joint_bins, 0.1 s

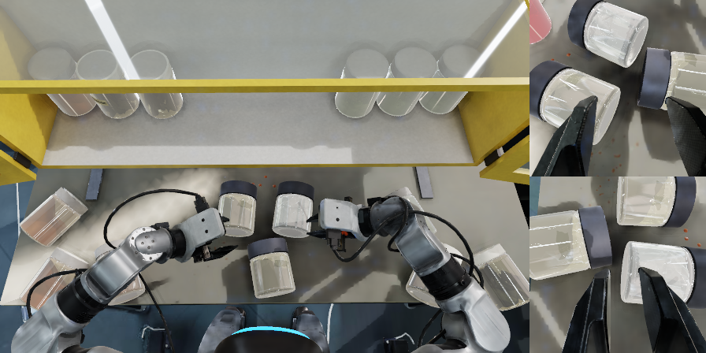R joints -61 -71 42 -9 46 27 62, 285 -71 146, 6 75 -65, 100 0 10, 18. L joints -42 83 -20 -33 -71 47 -30, 262 90 146, 35 -69 -63, -91 -40 -6, 48. Camera 90 7 805, 41 3 -91, 6 -100 0

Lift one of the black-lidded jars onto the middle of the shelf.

127 131 131 126 125 128 130 55 126 125 124 125 131 130 126 151
